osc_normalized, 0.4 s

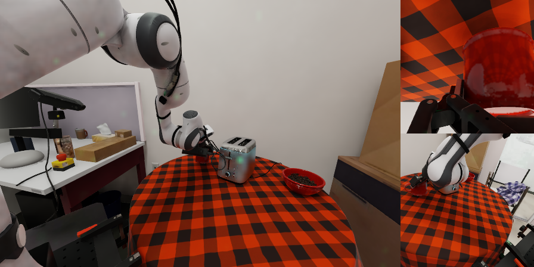R 723 263 83, 53 30 -79, -44 90 4, 85. Camera 139 -330 422, 67 70 -25, 72 -69 -1

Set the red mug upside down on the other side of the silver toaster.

[-0.002, -0.002, -0.089, -0.009, -0.019, 0.026, 0.00]
